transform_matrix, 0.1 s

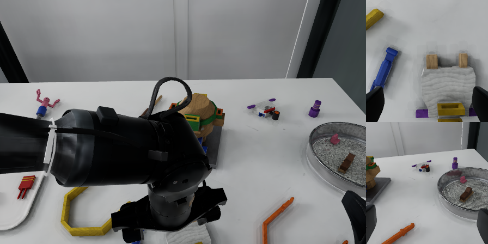R 176 -293 172, 97 1 -25, -3 -99 -13, 100. L 206 4 73, 17 5 -98, 25 -97 -1, 92. Camera -2 -21 470, 76 1 -65, 0 -100 -1
right matrix: 0.250 -0.028 0.968 0.176 -0.135 -0.991 0.007 -0.293 0.959 -0.132 -0.251 0.172; gripper: 0.100
left matrix: 0.952 0.255 0.169 0.206 0.249 -0.967 0.055 0.004 0.177 -0.010 -0.984 0.073; gripper: 0.092

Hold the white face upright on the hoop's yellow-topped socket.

right matrix: 0.249 -0.028 0.968 0.176 -0.135 -0.991 0.006 -0.293 0.959 -0.132 -0.251 0.172
left matrix: 0.944 0.262 0.203 0.196 0.252 -0.965 0.073 -0.015 0.215 -0.018 -0.977 0.070; gripper: 0.093
